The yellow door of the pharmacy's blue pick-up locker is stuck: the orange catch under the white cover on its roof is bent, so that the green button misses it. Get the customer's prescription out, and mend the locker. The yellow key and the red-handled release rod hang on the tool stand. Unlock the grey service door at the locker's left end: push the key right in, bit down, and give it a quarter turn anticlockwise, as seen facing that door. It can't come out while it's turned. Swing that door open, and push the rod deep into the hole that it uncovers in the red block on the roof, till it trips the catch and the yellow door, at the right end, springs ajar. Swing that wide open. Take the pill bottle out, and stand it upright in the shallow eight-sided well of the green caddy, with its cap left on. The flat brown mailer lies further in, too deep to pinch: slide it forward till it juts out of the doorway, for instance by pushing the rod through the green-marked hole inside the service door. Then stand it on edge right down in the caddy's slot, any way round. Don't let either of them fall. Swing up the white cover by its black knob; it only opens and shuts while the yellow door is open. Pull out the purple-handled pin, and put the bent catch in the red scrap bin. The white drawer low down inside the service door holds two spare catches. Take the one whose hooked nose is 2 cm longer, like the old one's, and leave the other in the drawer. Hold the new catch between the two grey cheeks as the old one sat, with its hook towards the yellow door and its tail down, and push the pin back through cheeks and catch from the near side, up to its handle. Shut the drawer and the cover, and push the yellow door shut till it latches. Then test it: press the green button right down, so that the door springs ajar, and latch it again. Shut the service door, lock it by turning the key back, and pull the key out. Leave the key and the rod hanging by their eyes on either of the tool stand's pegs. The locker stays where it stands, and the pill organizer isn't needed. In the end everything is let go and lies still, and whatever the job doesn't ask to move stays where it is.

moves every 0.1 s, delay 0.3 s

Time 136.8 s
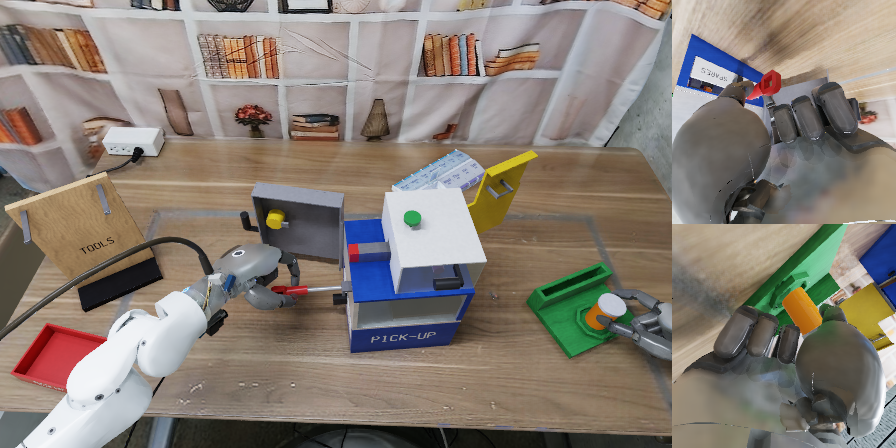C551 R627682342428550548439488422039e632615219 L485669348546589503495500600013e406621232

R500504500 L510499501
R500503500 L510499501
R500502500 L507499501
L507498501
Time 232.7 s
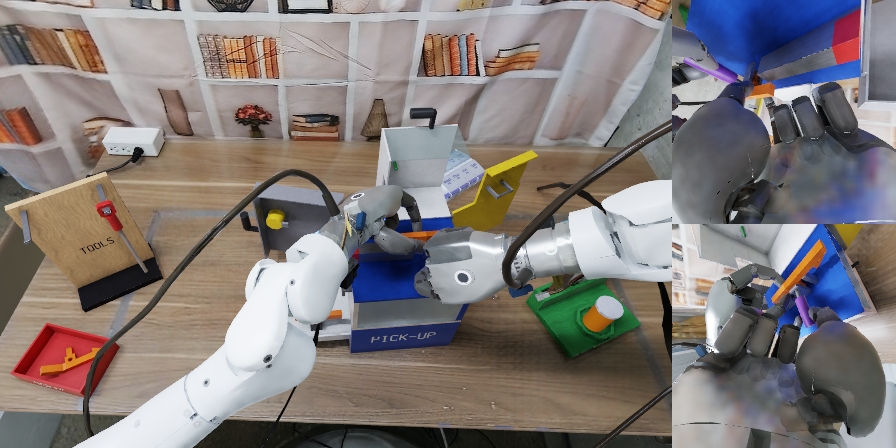C551 R540637338494569572600502506013e634591260 L535636352562579502488507599021e431631260

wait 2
L493490499
L486481499
R499500502 L474478500501499500500
R499500505 L466481501502497500500
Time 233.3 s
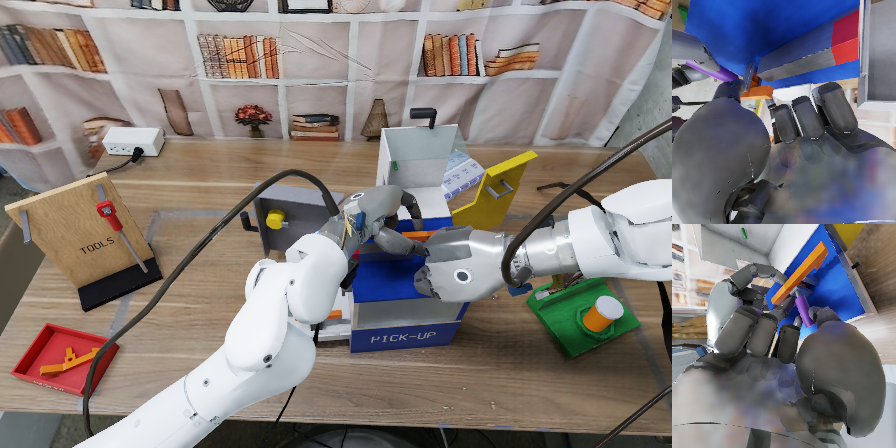C551 R540636338494569572600502506013e634591260 L534635352561579500489508599032e429630260

R500500504499499500491 L472488501502497500500
R500500503 L473496499502496499500
R499500504 L468502498503495499500
R499501504e499494505 L463505498503495500500
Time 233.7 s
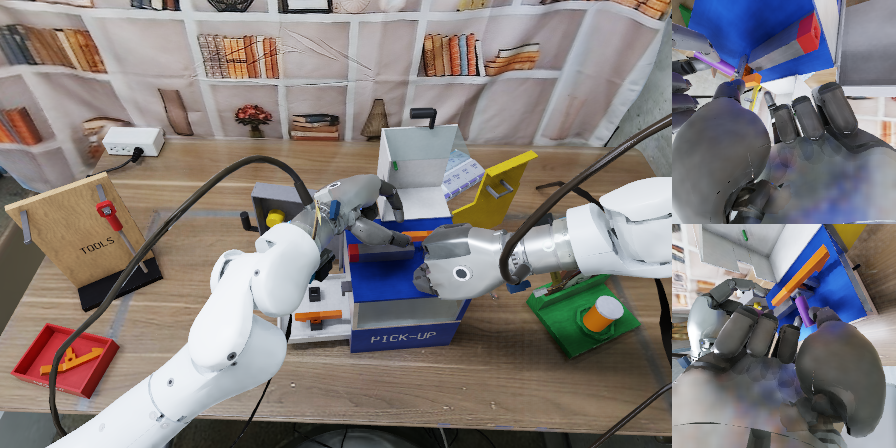C551 R540636339494569572600502506013e634591261 L525629352561579503487507599032e424629258

R499500504e500493505 L463507499502494500500
R500500504 L462508501502493500500
R500500504499499500491 L463510501502494499500
R500500503 L464513502502494499500
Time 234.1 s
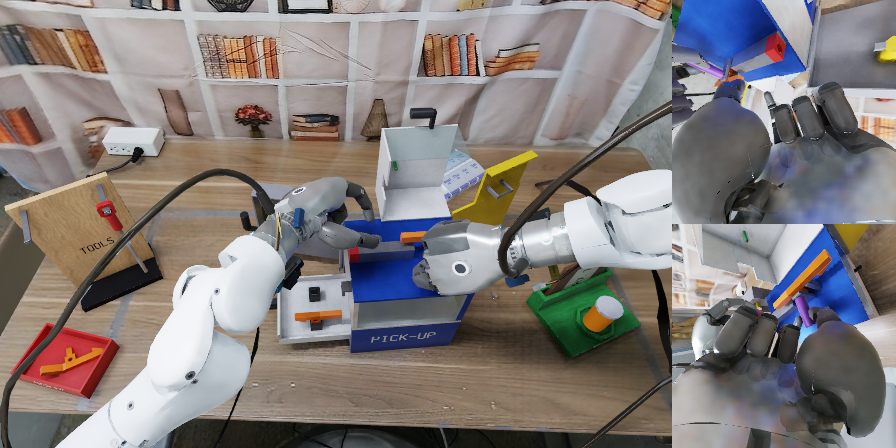C551 R540636341494570571600502507013e633591263 L513629352562578510481503598032e418629249

R499500503 L463518503502493500500
R499501503 L466519503501493500500
R499501503e501494501 L468522502500493500500
R499501503e501494501 L469525503500492500500
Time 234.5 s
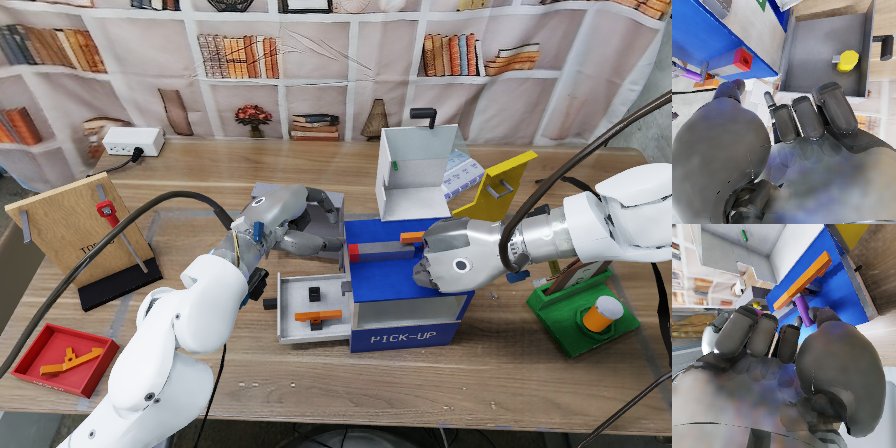C551 R540636341493571570600502508013e633590264 L499632353562576518473499596032e414629238

R500500503 L470526503500493499500
R500500503 L473528501500494499500
R500500503 L473530500500493500500
R500500503 L475530499499494500500
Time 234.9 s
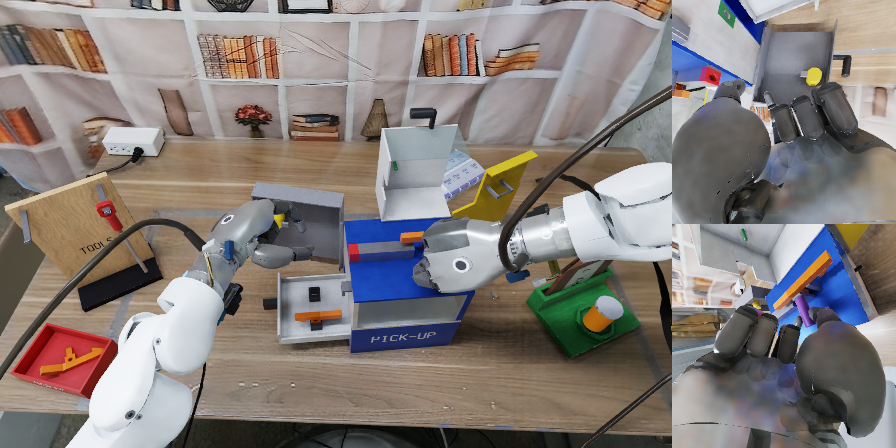C551 R540636341493571570600502508013e633588264 L486642355560576525463498593032e413629228

R500500503 L477530497499495500500
R500500503 L476531496499494500500
R500500503 L478532494499494500500
R500500503 L478532492499495500500e499497486
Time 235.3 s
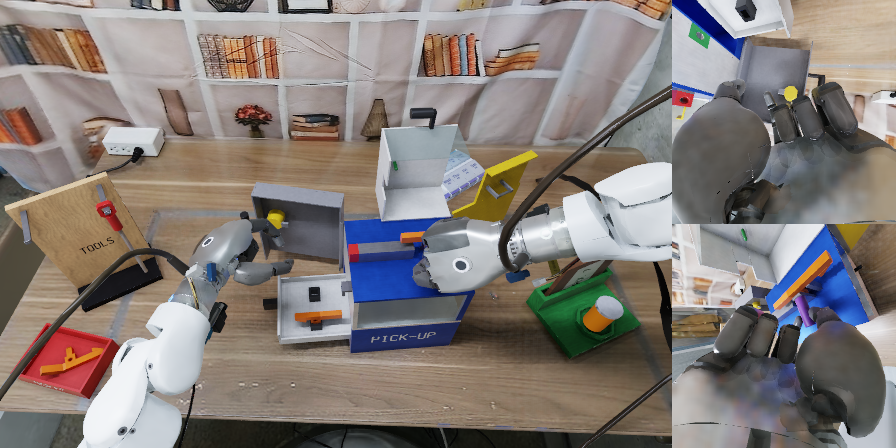C551 R540636341493571570600502508013e633588264 L477651355559575530456498590032e413630221

R500500503 L478531491499496500500e498496487
R500500503 L479529491498496501500
R500500503 L487519494
R500500503 L490514495
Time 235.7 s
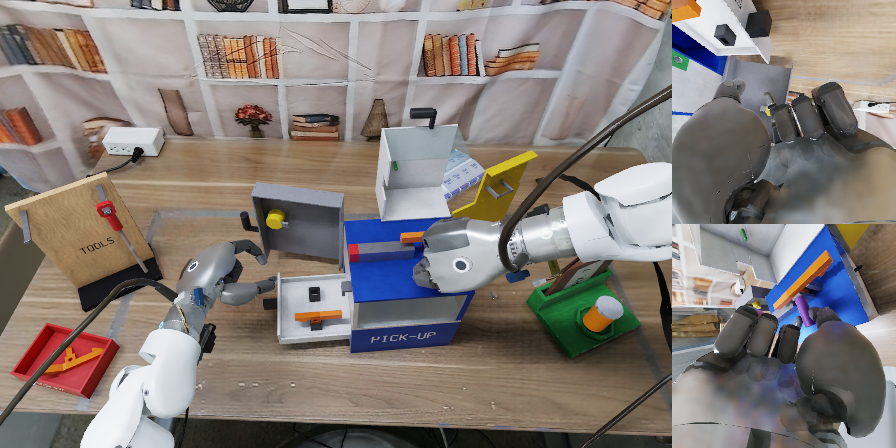C551 R540636341493571570600502508013e633588264 L468664353557575534450499586032e414629215

R500500503 L490513495500498500500
R500500503 L489515494
R500500503 L492512495
R500500503e501495501 L492508497500499500500
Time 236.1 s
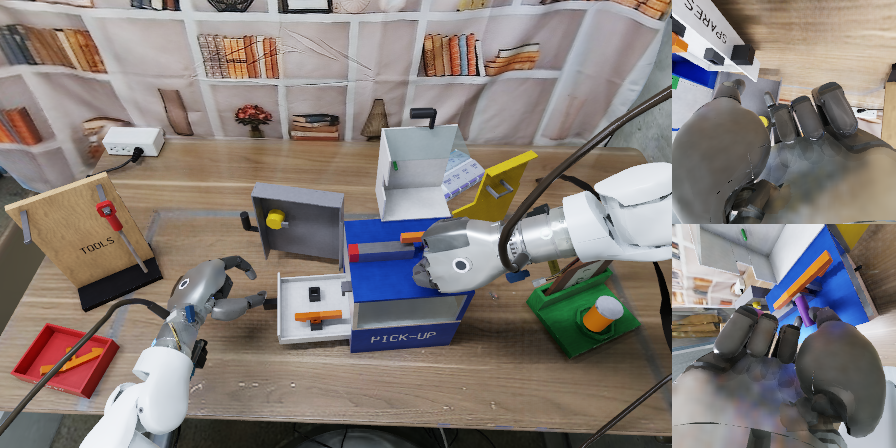C551 R540636341493571570600502508013e634588264 L464670351555576534447500585032e414629213

R500500503e501495501 L493507498
R500500503 L495506498500498500500
R500500503 L495506497
R500500503 L495506497
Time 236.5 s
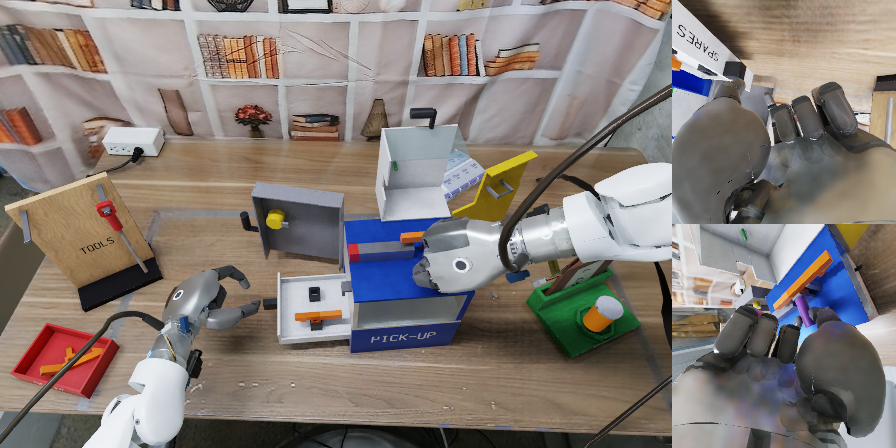C551 R540636341493571570600502508013e634587264 L461675349555576535446500584032e414629211

R500500503 L495506498
R500500503 L496503500
R500500503 L498500500
R500500503
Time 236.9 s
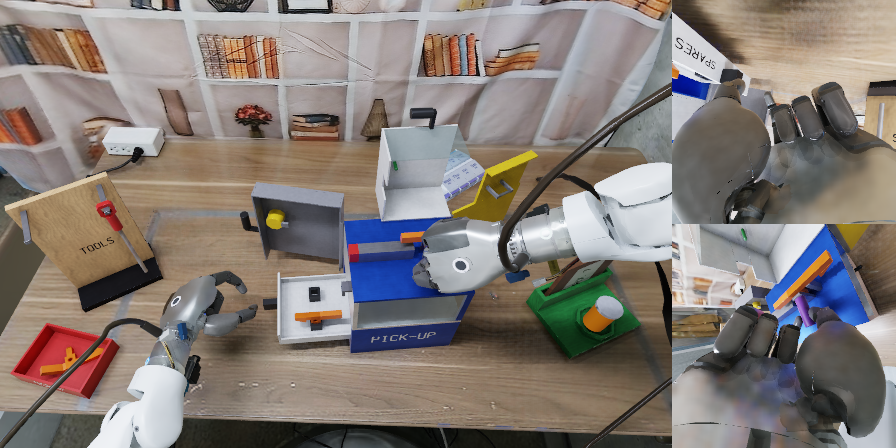C551 R540636341493571570600502508013e634587264 L459677348554576536445500583032e414629210

R500500503
R500500503
R500500503
R500500503
R500500503
R500500503
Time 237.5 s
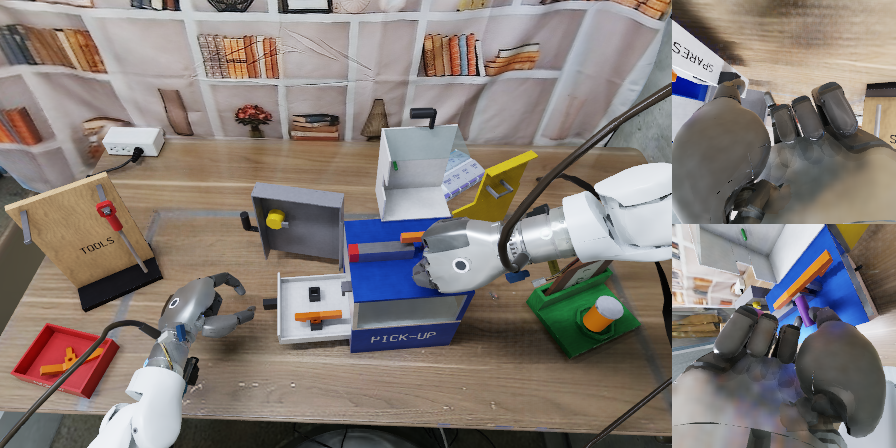C551 R540636341493571570600502508012e634587264 L459678348554576536445500583032e414629210

R500500503
R500500503
R500500503
R500500503
R500500503501501500526 L500500500499500500467
R500500503501501500526 L500500500499500500467
R500500503501501500519
hold
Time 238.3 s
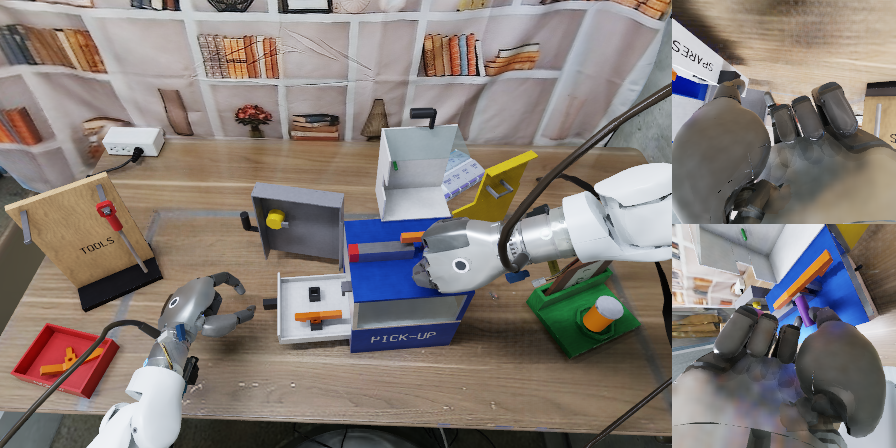C551 R540636341493571570600502508013e634587264 L459677348554576536445500583019e414629210

hold
hold
hold
R500491490 L511505502
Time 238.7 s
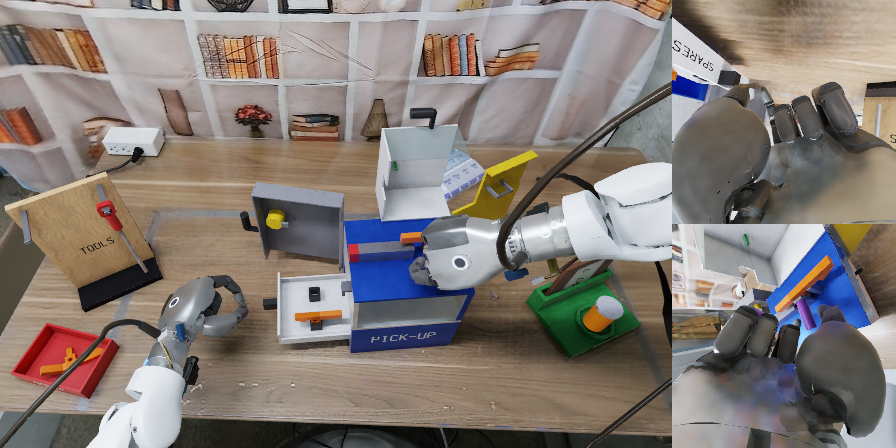C551 R540636342494570571600502507033e634586263 L459677348554576535445501583000e415629210

R501482481 L522509503
R503474488497503505500 L534509502
R505471499495507509500 L538506502
R506480506497506507500 L529502502
R505485510496506508500 L531499502
R502485512493508511500 L534499503
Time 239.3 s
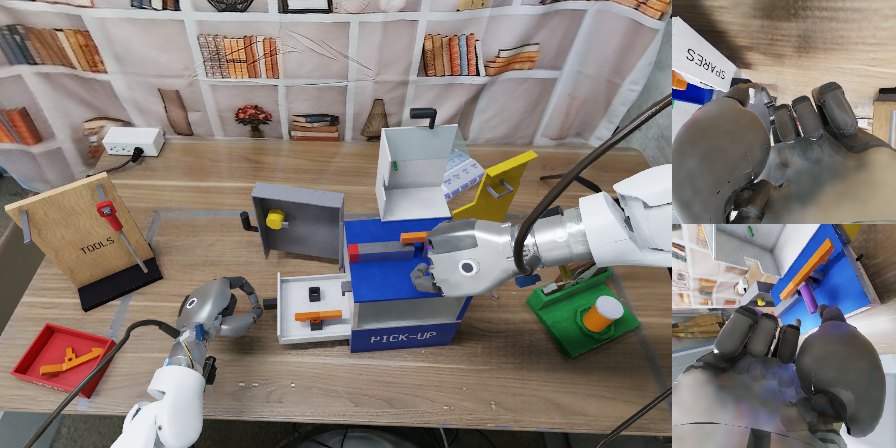C551 R539630336492573568600507505033e636584261 L467680349553577535444501583000e418632212

R504488512495507508500e499507499 L532499502
R505489513495507508500e498509499 L533499502
R501486512493508512500 L536499503
R503489512495507509500 L531499502
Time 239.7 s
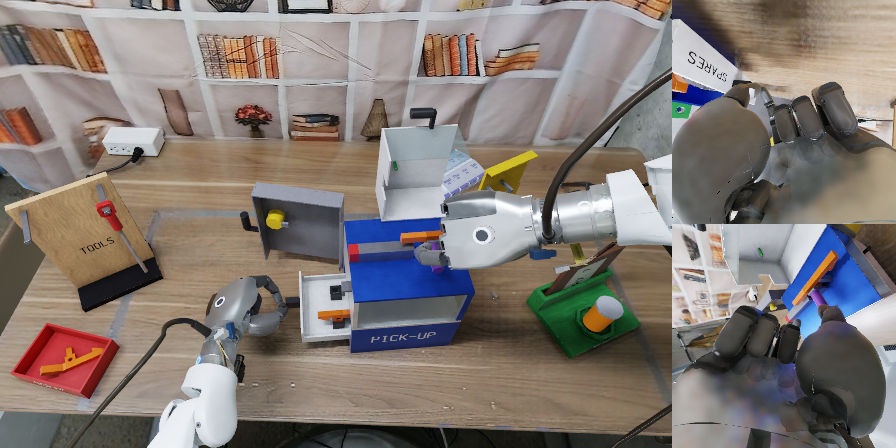C551 R541623340489576564598520493034e637583259 L479681350554577535444501583000e424636215

R504489513494507510500 L532499502
R503486515492509513500 L534500503
R504484519491510514500 L533499502
R504485519491510514500e497511500 L525499501
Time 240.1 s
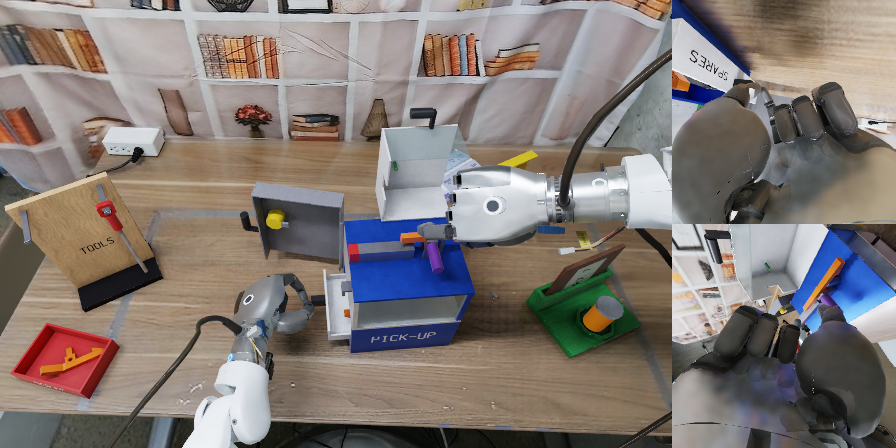C551 R540619343483579559593532484034e637585258 L489680350554576535444501583000e429639218

R503485520491510515500e496514500 L512500500
R503485519491510516500 L506500500
R504486520491510515500 L496496499
R503487520491509515500 L488493498
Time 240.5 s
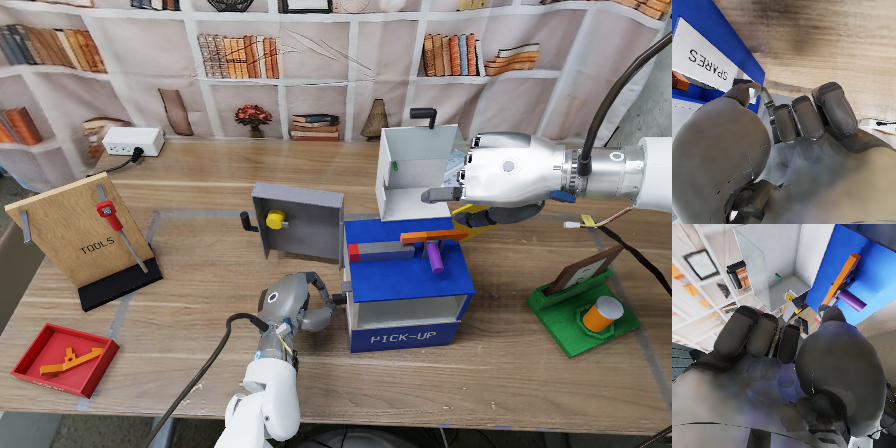C551 R541612350474582552582547468034e637587258 L498680351554576535444501583000e434641221

R501488520491509515500 L481490498
R501489520491509515500 L479491498
R501490520490508515500 L487494498
R502491521490508515500 L495498499
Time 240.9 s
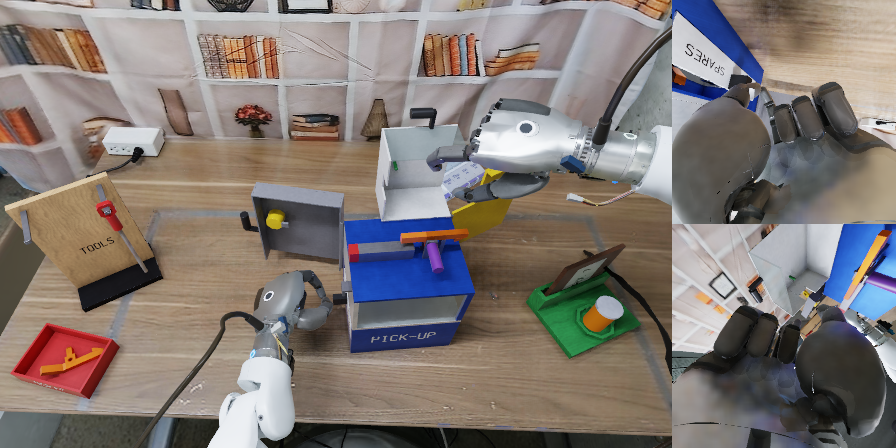C551 R541605358462580546565559452034e636591258 L496678351554576535445501583000e432641220

R502492522490509515500
R501492521490508515500e492516504
R500493522489507515500e490517506
R501491523490508515500
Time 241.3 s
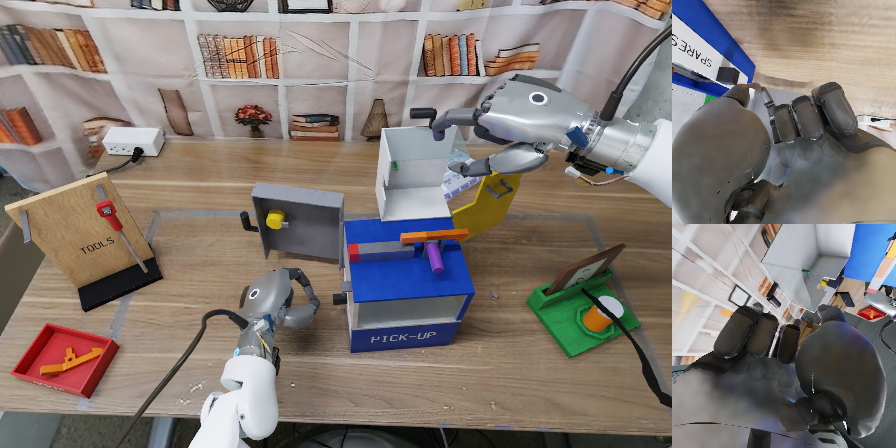C551 R542600366449576541544564437034e634594259 L491676351554576535444501583000e429639219

R502492522491507513500
R501495518491505511500
R501496516493504509500
R501497509496503505500
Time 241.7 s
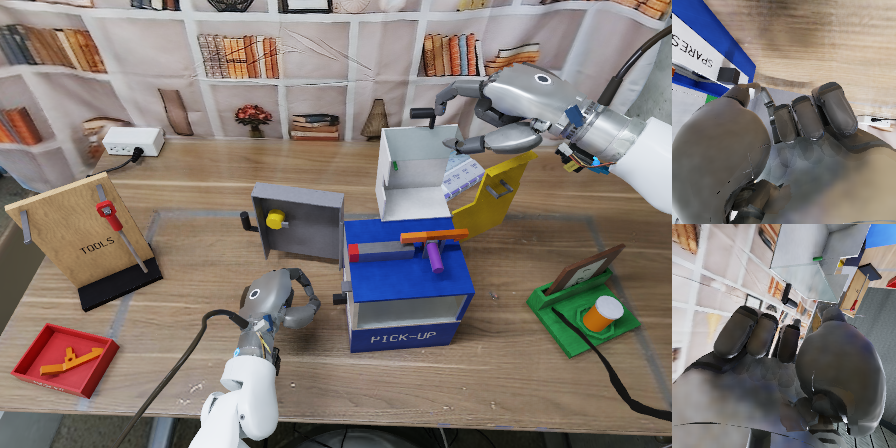C551 R542597375437569536522560423034e630600262 L491676351554576535445501583000e429639219

R501498507497502504500
R500498507496501505500
R501499509496501505500
R502499509496502505500
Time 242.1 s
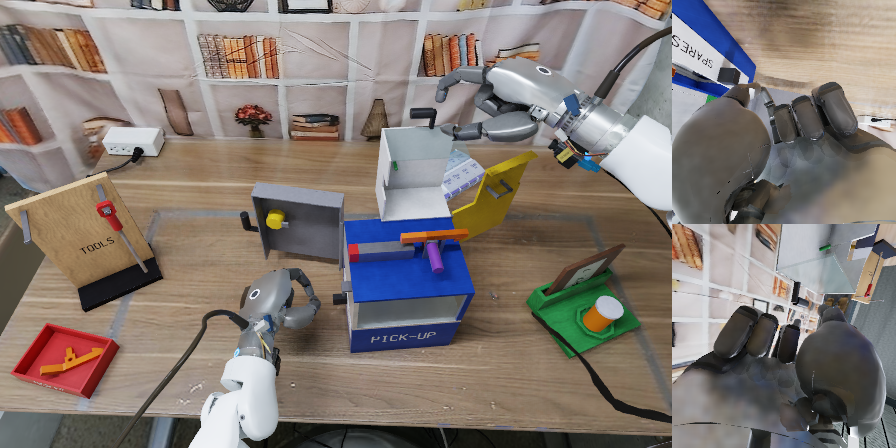C551 R542596379432565534513556418034e628602263 L491676351554576535445501583000e429639219

R502497509496502505500
R501498508496501504500
R501499506498501503500
R501498503
